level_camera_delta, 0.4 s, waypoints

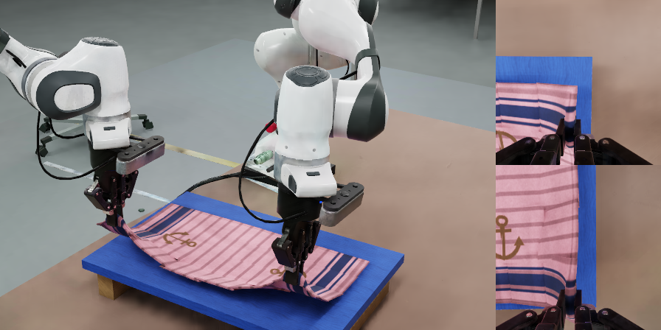R -260 710 1301, 0 100 -1, -52 -1 -86, 12. L 79 708 1093, -5 99 -9, -51 -10 -85, 12. Camera 892, 0 42 91, 100 0 0

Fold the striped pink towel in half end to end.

R494378474495500504488 L510383466476501515488
